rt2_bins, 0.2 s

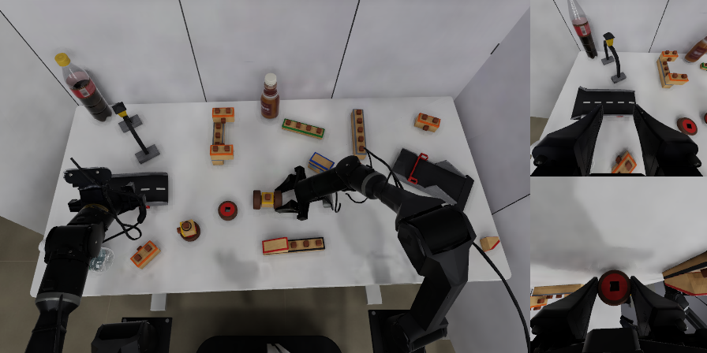R 323 -35 27, -1 73 -68, -100 2 5, 51. L 300 330 183, 73 7 -68, 8 -100 -2, 47. Camera 2 13 852, 43 -1 -90, -2 -100 0

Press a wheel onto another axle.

0 128 127 126 128 128 128 154 128 128 128 128 128 128 134
